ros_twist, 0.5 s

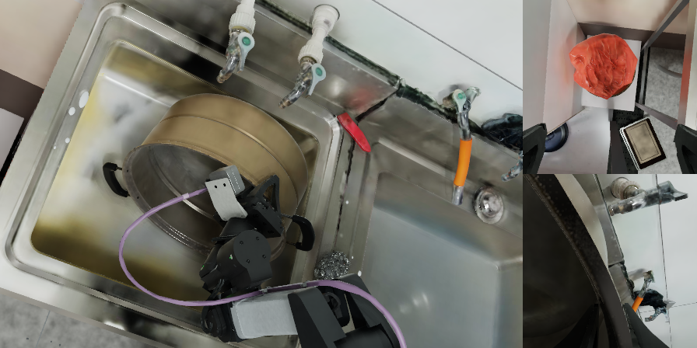R 363 -244 296, 95 -32 -5, -4 -29 96, 15. L 273 355 461, 46 0 -89, 2 -100 1, 90. Camera -71 186 1207, 41 -38 -83, 16 -87 47

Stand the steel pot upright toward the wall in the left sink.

right_twist: {linear: {x: 0.028, y: 0.002, z: 0.012}, angular: {x: 0.09, y: 0.20, z: -0.18}}
right_gripper: {position: 0.000}
left_twist: {linear: {x: 0.000, y: 0.000, z: 0.000}, angular: {x: 0.00, y: 0.00, z: 0.00}}
left_gripper: {position: 0.090}
